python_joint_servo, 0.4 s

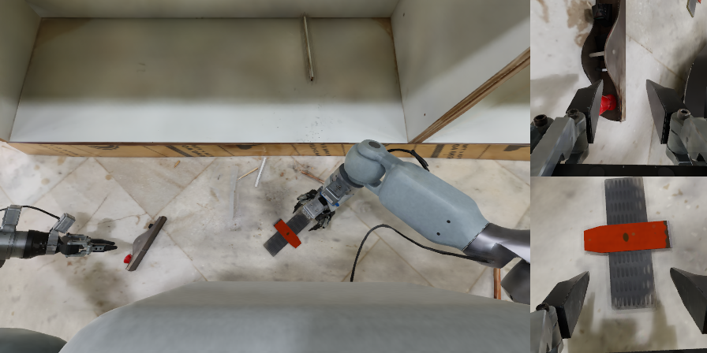R joints -48 56 -23 84 -25 12 -71, 218 -77 62, -34 40 -85, 76 65 0, 69. L joints 67 -30 2 -36 -41 8 87, 145 473 102, 0 -77 -63, -32 -60 73, 36. Camera 114 36 927, 27 0 -96, 0 -100 0
right.servo_j([-0.842, 0.972, -0.408, 1.467, -0.443, 0.209, -1.237])
right.gripper.move(0.069)
left.servo_j([1.166, -0.529, 0.033, -0.633, -0.709, 0.131, 1.526])
left.gripper.move(0.036)

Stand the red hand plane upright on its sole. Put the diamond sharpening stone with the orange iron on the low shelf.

right.servo_j([-0.808, 0.980, -0.478, 1.425, -0.434, 0.216, -1.189])
right.gripper.move(0.068)
left.servo_j([1.151, -0.546, 0.042, -0.613, -0.699, 0.124, 1.525])
